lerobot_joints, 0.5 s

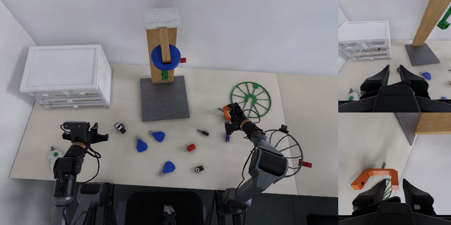R joints -25 106 -45 -66 -36 -63, 431 -317 95, 77 29 -56, 45 37 81, 42. L joints -1 42 -42 -1 42 2, 240 303 287, 80 2 -60, 2 -100 0, 25. Camera -6 -3 1088, 37 0 -93, 6 -100 2
{"right_j1.pos": -24.8, "right_j2.pos": 106.5, "right_j3.pos": -45.2, "right_j4.pos": -65.6, "right_j5.pos": -35.7, "right_j6.pos": -62.6, "right_grip.pos": 43, "left_j1.pos": -1.4, "left_j2.pos": 41.6, "left_j3.pos": -42.2, "left_j4.pos": -0.9, "left_j5.pos": 42.3, "left_j6.pos": 1.7, "left_grip.pos": 25}

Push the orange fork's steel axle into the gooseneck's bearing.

{"right_j1.pos": -24.8, "right_j2.pos": 106.2, "right_j3.pos": -44.9, "right_j4.pos": -64.9, "right_j5.pos": -35.6, "right_j6.pos": -63.3, "right_grip.pos": 0, "left_j1.pos": -1.4, "left_j2.pos": 41.6, "left_j3.pos": -42.2, "left_j4.pos": -0.9, "left_j5.pos": 42.3, "left_j6.pos": 1.7, "left_grip.pos": 25}
